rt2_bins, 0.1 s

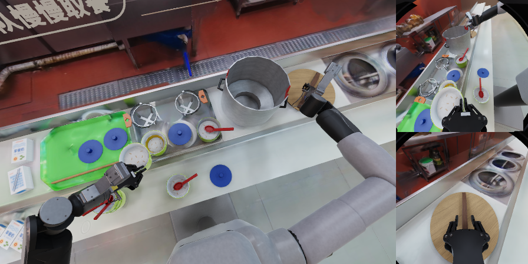R 495 -681 68, 49 -65 -59, -80 -60 0, 40. L 339 156 197, 32 -65 -69, -94 -28 -17, 5. Camera 187 4 845, 32 -11 -94, -31 -95 0

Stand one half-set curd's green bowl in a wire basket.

0 128 128 128 128 128 128 109 129 128 129 128 128 128 255
